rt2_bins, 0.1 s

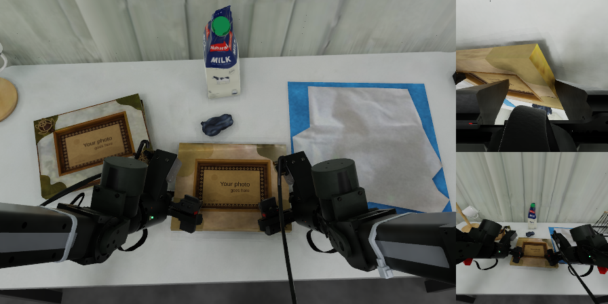R 375 -81 35, 42 47 -77, -41 86 30, 68. L 372 96 40, 44 -45 -77, 37 88 -30, 65. Camera 152 -5 702, 44 3 -90, 3 -100 -2

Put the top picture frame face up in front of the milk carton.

0 127 128 126 128 129 128 54 127 128 126 128 129 127 64
